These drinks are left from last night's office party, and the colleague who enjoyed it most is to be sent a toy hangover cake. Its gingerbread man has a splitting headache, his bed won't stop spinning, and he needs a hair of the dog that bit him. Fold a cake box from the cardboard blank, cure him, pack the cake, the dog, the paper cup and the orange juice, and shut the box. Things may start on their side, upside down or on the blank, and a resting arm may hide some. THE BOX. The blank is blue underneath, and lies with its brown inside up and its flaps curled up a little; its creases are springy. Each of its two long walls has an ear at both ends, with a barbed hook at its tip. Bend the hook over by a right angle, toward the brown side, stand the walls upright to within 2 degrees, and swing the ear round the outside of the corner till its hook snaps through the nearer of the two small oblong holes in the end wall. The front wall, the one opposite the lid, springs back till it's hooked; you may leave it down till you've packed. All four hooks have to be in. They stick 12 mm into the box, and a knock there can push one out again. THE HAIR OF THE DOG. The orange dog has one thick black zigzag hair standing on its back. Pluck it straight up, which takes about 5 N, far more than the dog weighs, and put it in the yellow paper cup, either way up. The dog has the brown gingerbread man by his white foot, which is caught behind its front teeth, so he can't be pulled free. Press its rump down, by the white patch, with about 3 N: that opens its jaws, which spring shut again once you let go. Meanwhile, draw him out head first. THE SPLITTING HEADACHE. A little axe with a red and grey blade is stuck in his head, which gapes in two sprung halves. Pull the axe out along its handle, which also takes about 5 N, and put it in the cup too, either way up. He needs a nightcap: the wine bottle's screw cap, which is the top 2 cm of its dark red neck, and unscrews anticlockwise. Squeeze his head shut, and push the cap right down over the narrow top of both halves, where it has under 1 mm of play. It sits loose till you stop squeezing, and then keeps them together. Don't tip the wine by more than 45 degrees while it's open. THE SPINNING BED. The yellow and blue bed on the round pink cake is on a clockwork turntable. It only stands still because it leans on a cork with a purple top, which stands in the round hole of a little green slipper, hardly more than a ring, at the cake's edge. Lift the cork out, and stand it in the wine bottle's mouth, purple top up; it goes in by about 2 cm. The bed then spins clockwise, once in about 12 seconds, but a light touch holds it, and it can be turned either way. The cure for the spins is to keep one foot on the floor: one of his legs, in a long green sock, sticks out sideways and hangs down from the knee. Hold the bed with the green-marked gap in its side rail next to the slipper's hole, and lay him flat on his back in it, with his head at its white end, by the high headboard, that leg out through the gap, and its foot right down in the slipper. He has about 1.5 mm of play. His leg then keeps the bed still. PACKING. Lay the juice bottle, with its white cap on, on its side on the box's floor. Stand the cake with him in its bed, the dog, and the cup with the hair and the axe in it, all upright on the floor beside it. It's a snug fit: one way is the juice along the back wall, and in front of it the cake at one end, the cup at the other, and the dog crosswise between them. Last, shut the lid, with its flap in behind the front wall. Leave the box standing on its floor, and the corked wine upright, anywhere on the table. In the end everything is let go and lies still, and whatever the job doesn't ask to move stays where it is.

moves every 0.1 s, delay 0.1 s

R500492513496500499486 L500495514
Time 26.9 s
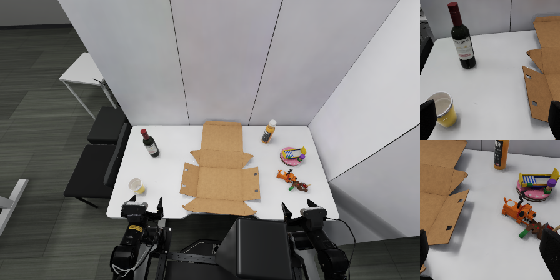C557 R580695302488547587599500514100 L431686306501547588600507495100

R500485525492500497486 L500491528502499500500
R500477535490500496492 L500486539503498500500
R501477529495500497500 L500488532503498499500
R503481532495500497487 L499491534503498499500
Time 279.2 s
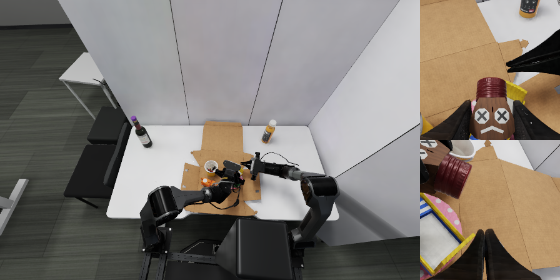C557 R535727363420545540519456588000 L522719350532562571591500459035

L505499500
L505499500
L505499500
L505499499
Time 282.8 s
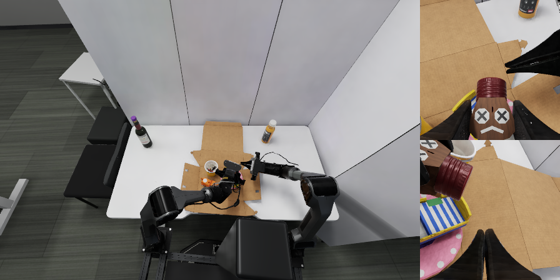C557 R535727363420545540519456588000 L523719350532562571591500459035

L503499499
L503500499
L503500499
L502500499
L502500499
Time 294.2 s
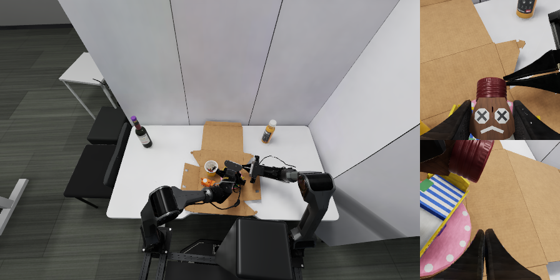C557 R535734361421545541520456588000 L523719350533562571591501458035

R498499499
R498499499
hold
hold
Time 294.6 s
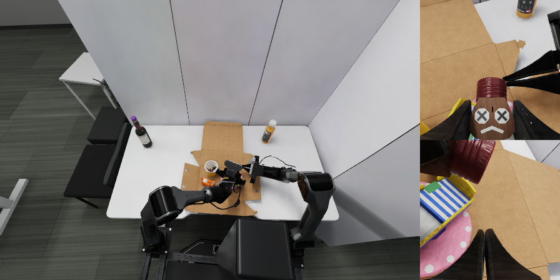C557 R534734361421545541520456588000 L523719350533562571591501458035

hold
hold
hold
hold
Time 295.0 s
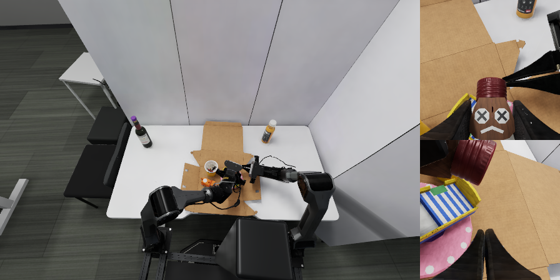C557 R534734361421545541520456588000 L523719350533562571591501458035

hold
hold
hold
hold
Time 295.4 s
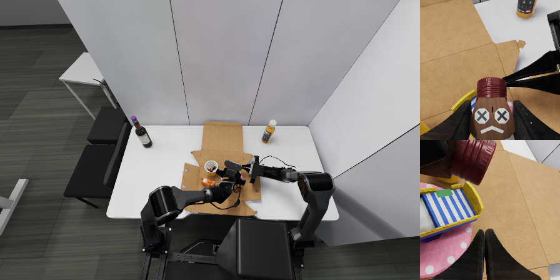C557 R534734361421545541520456588000 L523719350533562571591501458035

hold
hold
hold
hold
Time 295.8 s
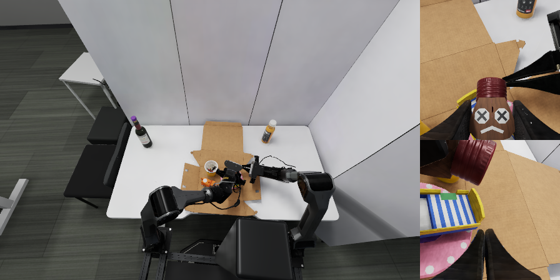C557 R534734361421545541520456588000 L523719350533562571591501458035

hold
hold
hold
hold
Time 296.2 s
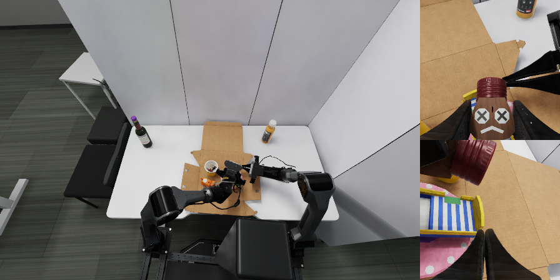C557 R534734361421545541520456588000 L523719350533562571591501458035

hold
hold
hold
hold
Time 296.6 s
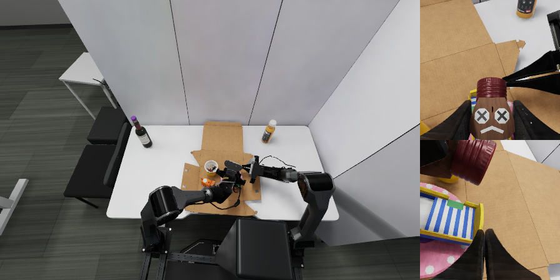C557 R534734361421545541520456588000 L523719350533562571591501458035

hold
hold
hold
hold
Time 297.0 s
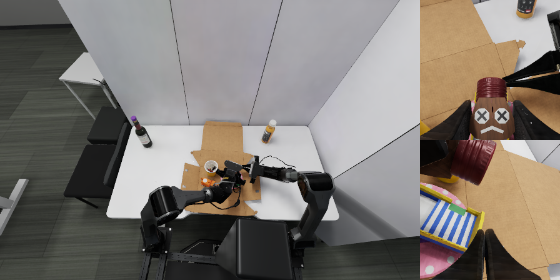C557 R534734361421545541520456588000 L523719350533562571591501458035

hold
hold
hold
hold
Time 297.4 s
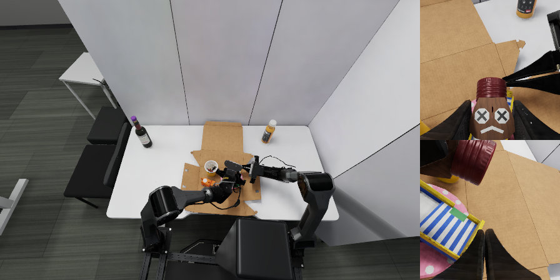C557 R534734361421545541520456588000 L523719350533562571591501458035

hold
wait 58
R501500499 L501508505497501501500
R501501499 L503516509495502502500
R501501499 L504522512494503502500
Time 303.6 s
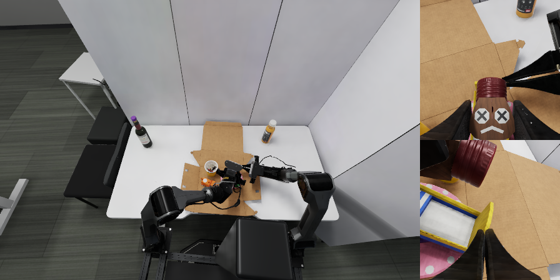C557 R534734361420545540520457588000 L524720351533563571590501457035

L502523512493502501500
L500517509495501501500
L500514506496501500500
L500512505497500500500
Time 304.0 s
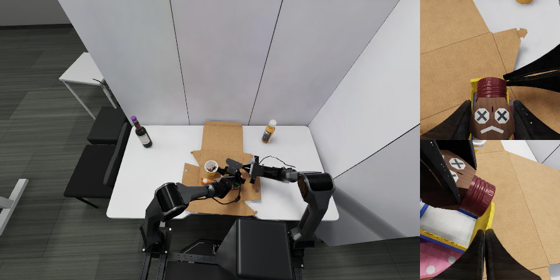C557 R534734361420545540520457588000 L525726354533567566589501455035

L500512504497500500500
L500508504
L500507504
L499507504498499500500
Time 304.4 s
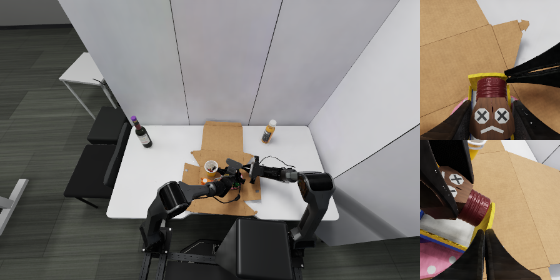C557 R534734361420545540520457588000 L525730354533569564589500454035

L499508504
L499509504
L499507503
L499504503
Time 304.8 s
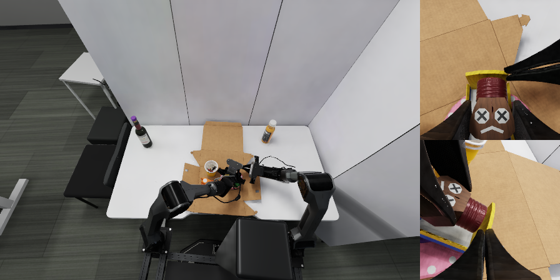C557 R534734361420545540520457588000 L526732355533570563589500454035

L499501503
L498500503
L498500503
L498500503
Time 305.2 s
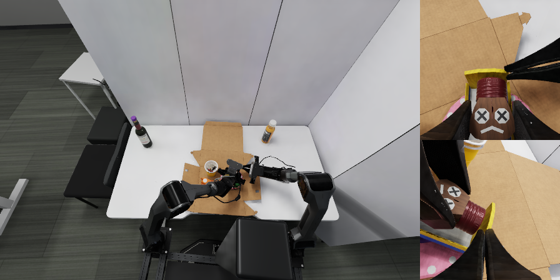C557 R534734361420545540520457588000 L526733355533570563589500454035

L498500502
L498500502
L499500502
hold
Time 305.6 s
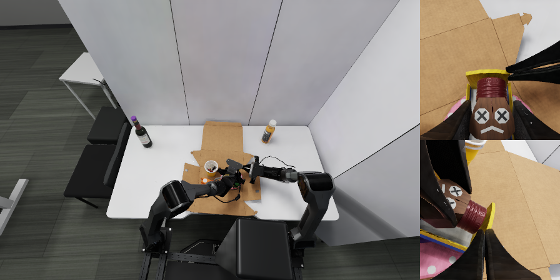C557 R534734361420545540520457588000 L526733355533570563589500454035

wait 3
L499503501501499500500
L498505501503498500500
L498505501503498500500
L497504500
L496506499
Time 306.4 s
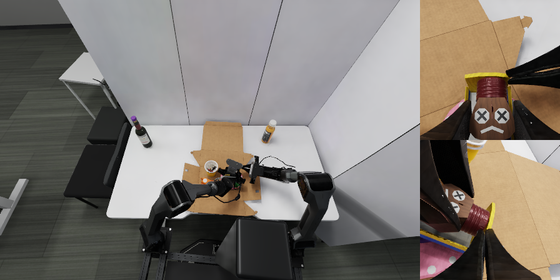C557 R534734361420545540520457588000 L526734356534569564589499455035

L496508498
L496511498
L496511498
L496512498
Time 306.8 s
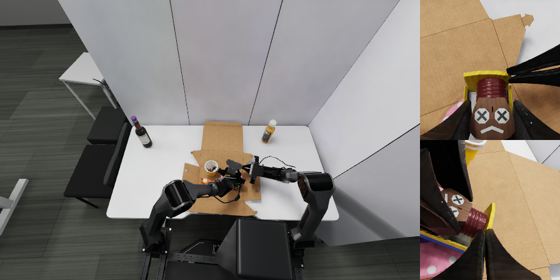C557 R534734361420545540520457588000 L526735356534569565589498455035

L495512498
L495511498
L495510497500500503500
L494510496499500504500
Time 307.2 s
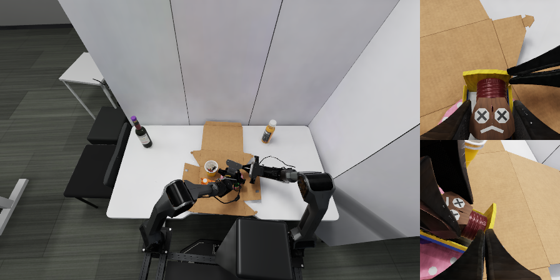C557 R534734361420545540520457588000 L527736357534568565590498456035

L494510496499500504500
L494510496499500504500
L495510496500500504500
L495510496500500504500
L495510496500500504500
L494510496499500504500
L495510496499500503500
L495509496499500503500
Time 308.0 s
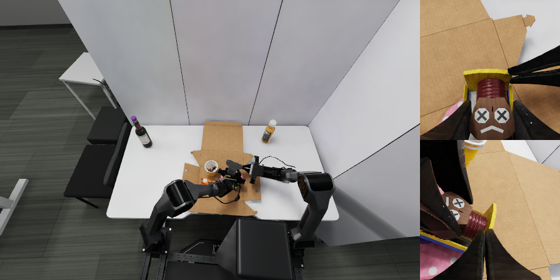C557 R534734361420545540520457588000 L527736357534567566590498456035

L495509497499500503500
L495508496499500503500
L495508496499500503500
L495508496499500503500
L496508496499501503500
L496508497499501503500
L496508497
L496507497
L496507497
L496505497
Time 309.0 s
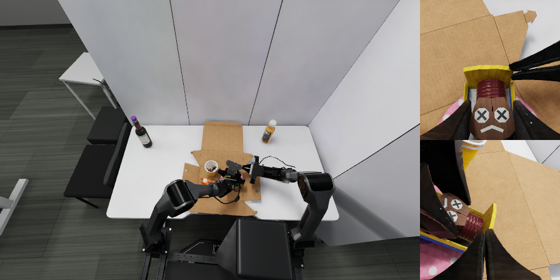C557 R534734361420545540520457588000 L526737356533568565590500455035

L498503498
L498503498
L498503498
L497503498
L498500498502500500500
L498497498504500499500
L498495498505501498500
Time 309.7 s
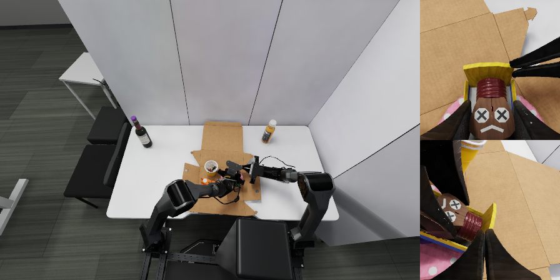C557 R534734361420545540520457588000 L526738356533568566589501455035

L499492499506501497500
L499492500505501498500
L499492500503500498500
L500493500
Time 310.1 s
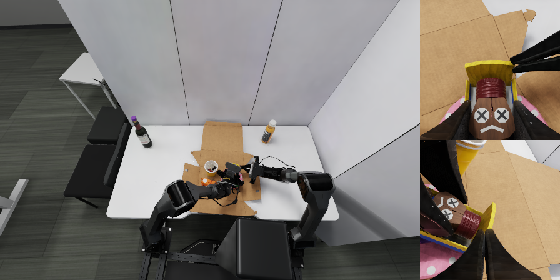C557 R534734361420545540520457588000 L525738356534565568589501454035

L500493500
L500494501
L500496500
L500498500
L500499501
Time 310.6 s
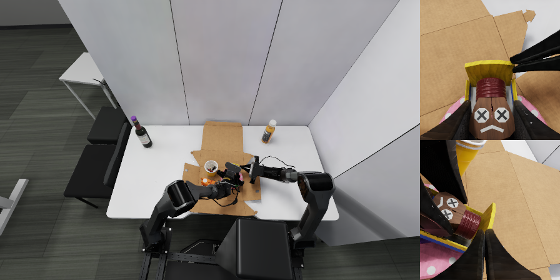C557 R534734361420545540520457588000 L525738356535565568589501454035

L500501501
L500502501
hold
hold
